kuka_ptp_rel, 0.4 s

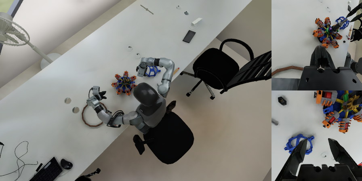R joints -101 -80 96 -2 14 -7 64, 284 -187 131, 6 13 -99, 84 53 12, 56. L joints -76 64 -48 34 -48 46 -71, 346 162 152, 20 -74 -64, -74 -54 40, 0. Camera -76 196 1235, 23 -20 -95, -68 -74 -1

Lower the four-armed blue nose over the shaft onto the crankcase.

R: PTP_REL {A1 3.10, A2 -13.72, A3 3.76, A4 -5.15, A5 -23.69, A6 -12.47, A7 -10.26}
R: GRIP(57.2)
